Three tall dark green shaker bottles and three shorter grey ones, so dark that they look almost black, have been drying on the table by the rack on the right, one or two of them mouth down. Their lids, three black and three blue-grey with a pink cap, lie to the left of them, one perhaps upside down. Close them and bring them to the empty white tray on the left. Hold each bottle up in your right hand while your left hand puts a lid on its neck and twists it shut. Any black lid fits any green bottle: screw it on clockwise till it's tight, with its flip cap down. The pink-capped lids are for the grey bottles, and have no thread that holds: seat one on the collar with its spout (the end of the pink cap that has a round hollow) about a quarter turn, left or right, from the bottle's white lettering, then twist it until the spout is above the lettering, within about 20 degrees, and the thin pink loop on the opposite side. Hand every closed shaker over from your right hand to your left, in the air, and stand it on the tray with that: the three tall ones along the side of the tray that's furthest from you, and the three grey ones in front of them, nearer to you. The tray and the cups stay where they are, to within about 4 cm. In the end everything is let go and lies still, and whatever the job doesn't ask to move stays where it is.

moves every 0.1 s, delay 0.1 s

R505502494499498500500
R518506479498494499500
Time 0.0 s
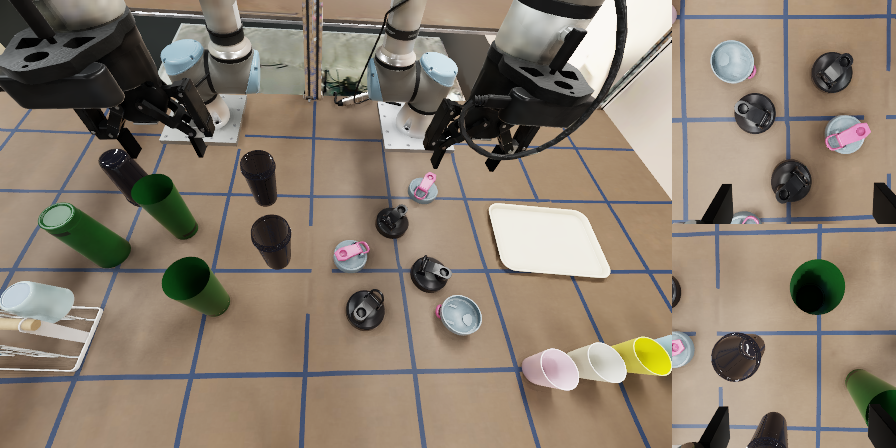C559 R446579324507599492400506497088 L555584329497599486400496497088

R540514456495486497500
R569524431492478495500
R600538409489469493500
R587533424490474494500
R611547417488469493500
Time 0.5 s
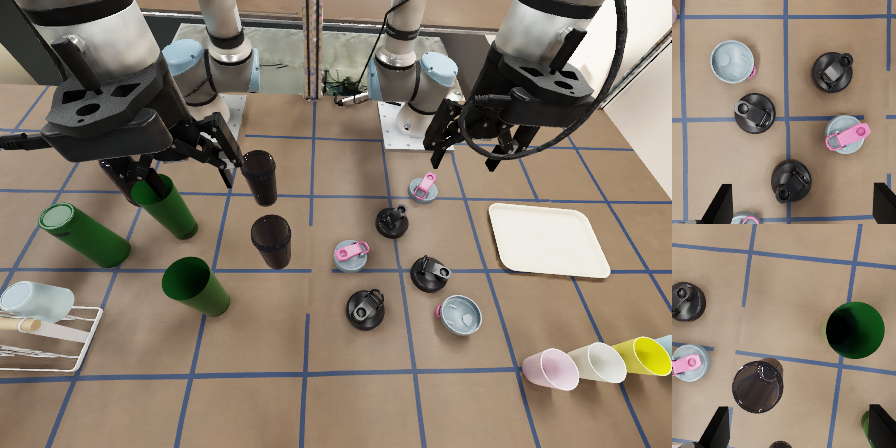C559 R460585310512599488402509480088 L555584329497599486400496497088

R585537441491477495500
R614552434489470494500
R589542452491477495500
R621560447488469494500
R595548461491476495500
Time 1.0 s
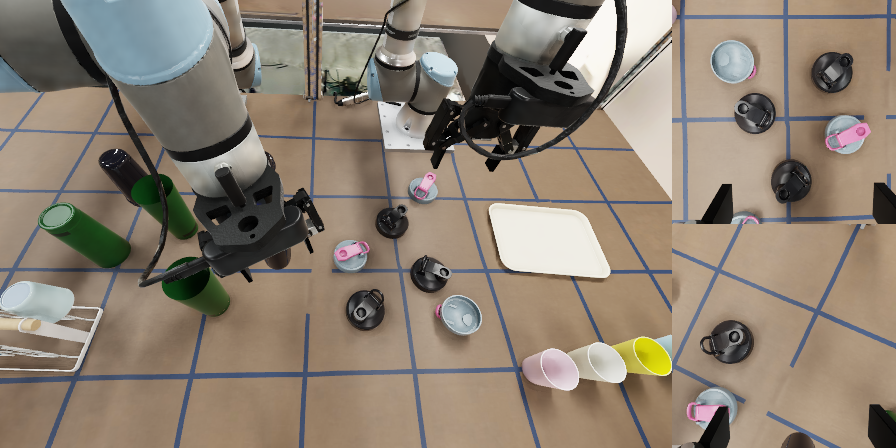C559 R490598290522596483413511452088 L555584329497599486400496497088

R626567461488469493500
R598553473491476495500
R625572477488470493500
R596556485490477495500
R618572492488473494500
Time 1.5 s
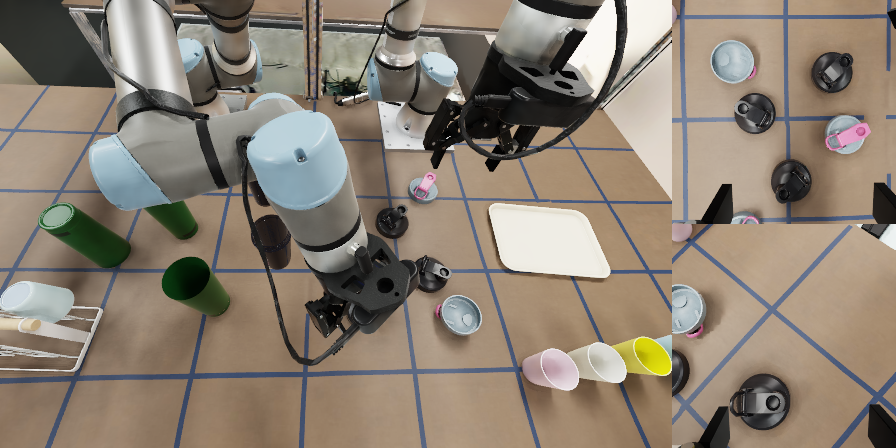C559 R523616279533592480431510429088 L555584329497599486400496497088

R589555497491479495500
R605568504489476494500
R608573512489474494500
R587559512491479495500
R581557516492481495500
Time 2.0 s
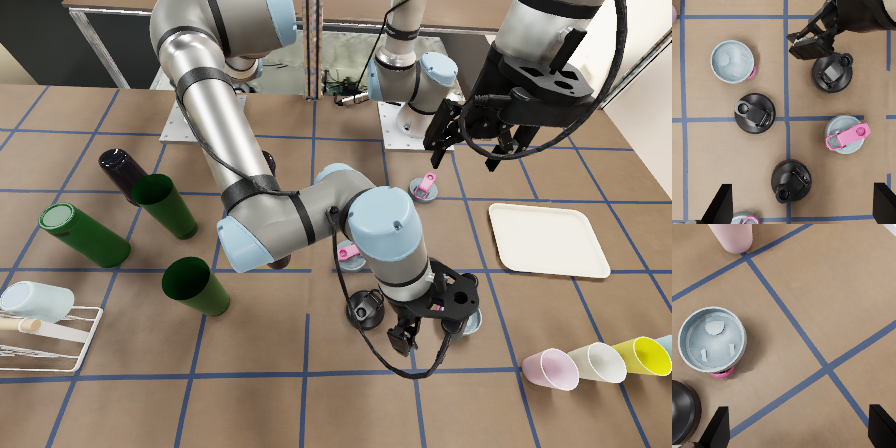C559 R554636278544588480451505413088 L555584329497599486400496497088

R561544514493485496500
R542531511495490497500
R527519507497494498500
R515510504498497499500
R508504502
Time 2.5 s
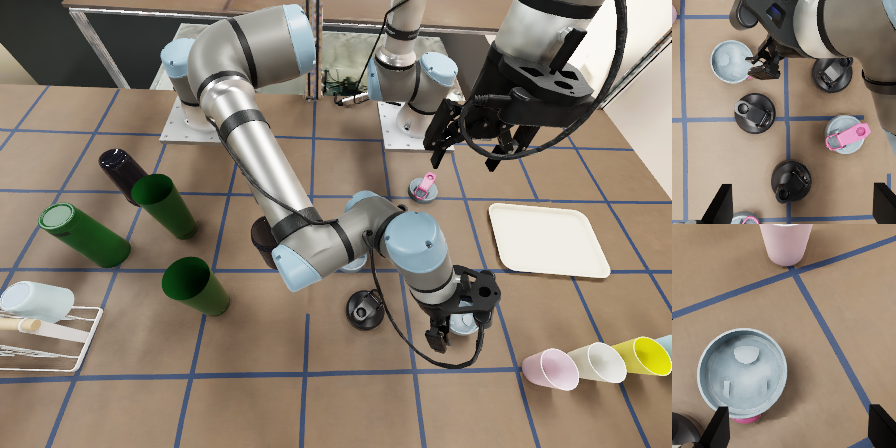C559 R571648282550585482465501406088 L555584329497599486400496497088

R504502501
R502501500
hold
hold
hold
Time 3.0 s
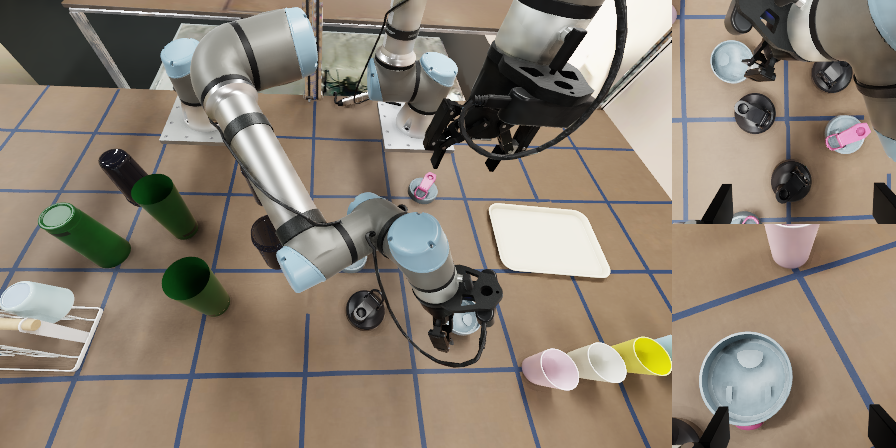C559 R573649282550584481465500406088 L555584329497599486400496497088

hold
R506508497
R520528492501499500500
R533548489502499499500
R535554490
R528544493
R518530496
R510517499
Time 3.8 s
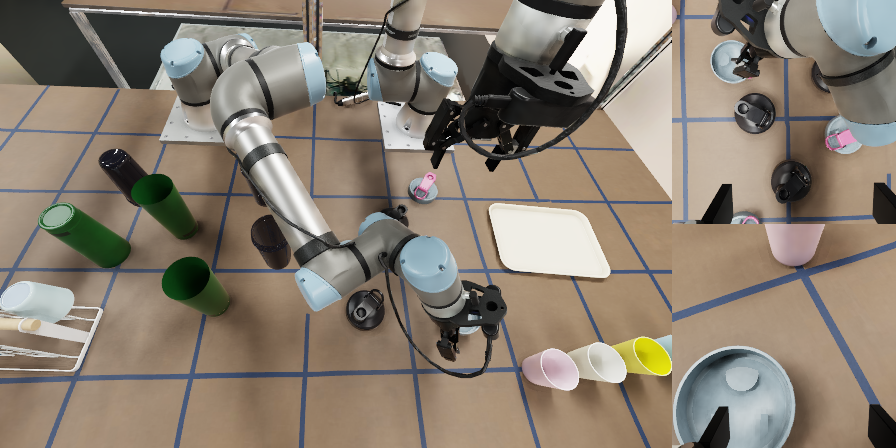C559 R581660280551584483466501406088 L555584329497599486400496497088

R505508500
R502504500
R501502501
hold
hold
